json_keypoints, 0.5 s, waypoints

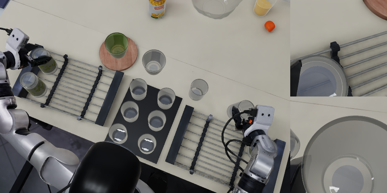R 375 -267 119, 75 39 -53, 33 -92 -22, 60. L 303 402 153, 70 -36 -62, -31 -93 19, 71. Camera 41 -69 1020, 27 11 -95, 38 -93 0
{"right": {"points": [285.3, -314.4, 182.9, 362.5, -230.5, 128.3, 388.5, -303.6, 110.6]}, "left": {"points": [219.6, 445.2, 227.0, 288.9, 359.6, 161.2, 317.3, 444.0, 143.8]}}

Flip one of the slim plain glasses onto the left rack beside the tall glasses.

{"right": {"points": [250.2, -240.8, 179.3, 326.8, -146.5, 180.2, 347.6, -171.2, 158.3]}, "left": {"points": [218.9, 357.2, 176.9, 278.6, 244.3, 190.5, 328.4, 301.5, 139.3]}}
